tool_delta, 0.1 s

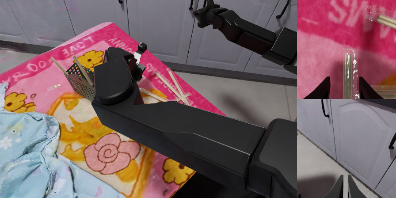R 205 586 862, -50 36 79, 84 0 54, 5. L -51 698 602, 22 92 34, 83 1 -56, 34. Camera 739, 0 82 57, 100 0 0

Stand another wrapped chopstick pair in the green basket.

R500500500500500500501 L495502515500500499501
